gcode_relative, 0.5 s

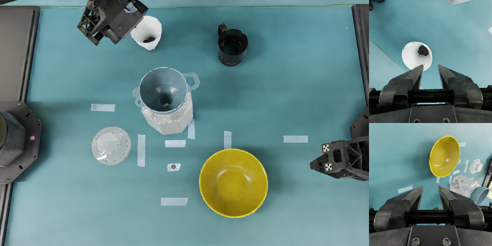R -75 -240 172, -1 54 -84, -2 84 54, 29. L 247 153 120, 1 -25 -97, -70 69 -19, 28. Camera -168 -15 779, 28 5 -96, 2 -100 -4

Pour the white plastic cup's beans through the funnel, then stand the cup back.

T1 G91 G1 X0.1 Y-0.3 Z0.6 A0.2 B0.0 C-0.2 S30.4
T2 G91 G1 X4.0 Y-6.2 Z-36.2 A0.0 B0.0 C0.0 S29.8
